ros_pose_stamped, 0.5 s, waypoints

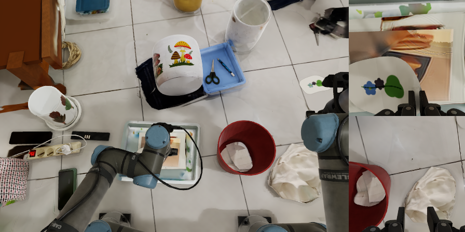R 374 -420 390, 0 0 -100, -2 -100 0, 32. L 320 92 105, 1 0 -100, -5 -100 0, 9. Camera 147 4 1117, 33 4 -94, 2 -100 -4
right_pose: {position: {x: 0.3736, y: -0.4195, z: 0.3896}, orientation: {x: -1.000, y: 0.012, z: 0.000, w: 0.000}}
right_gripper: {position: 0.0315}
left_pose: {position: {x: 0.3199, y: 0.0920, z: 0.1052}, orientation: {x: -1.000, y: 0.023, z: -0.004, w: 0.002}}
left_gripper: {position: 0.0086}

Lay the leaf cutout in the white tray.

right_pose: {position: {x: 0.3735, y: -0.4194, z: 0.3896}, orientation: {x: -1.000, y: 0.017, z: -0.001, w: -0.004}}
left_pose: {position: {x: 0.3161, y: 0.0365, z: 0.0576}, orientation: {x: -1.000, y: 0.024, z: -0.002, w: 0.001}}
left_gripper: {position: 0.0000}
